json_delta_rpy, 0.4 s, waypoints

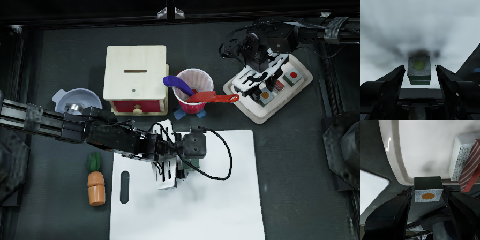R 151 -229 58, -26 -21 -94, 62 -79 1, 36. L -10 -17 35, 1 -51 -86, 100 2 0, 49. Camera -215 -2 866, 35 -1 -94, -4 -100 0

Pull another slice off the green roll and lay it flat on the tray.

{"right": {"position": {"x": -1.4, "y": -1.4, "z": -10.9}, "rotation": {"roll": -0.5, "pitch": 0.6, "yaw": 0.2}, "grip": 0.42}, "left": {"rotation": {"roll": 0.0, "pitch": 0.0, "yaw": -0.1}, "grip": 0.82}}
